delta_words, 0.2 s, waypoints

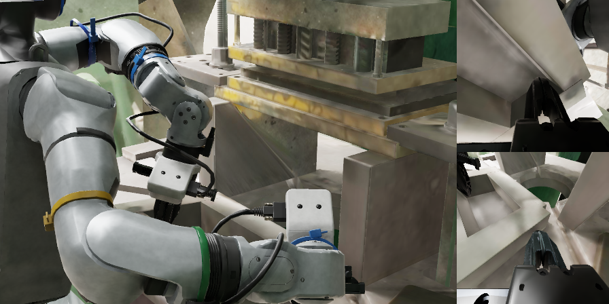R 87 391 689, 3 50 87, 100 0 -4, 0. L -93 396 826, -26 96 -13, -96 -24 12, 0. Camera 421, 0 32 95, 100 0 0

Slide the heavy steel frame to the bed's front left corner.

R left 18 up 1 away 19 tipaway 2 ccw 6 tipleft 1 L left 18 down 3 away 24 tipaway 3 ccw 2 tipleft 4
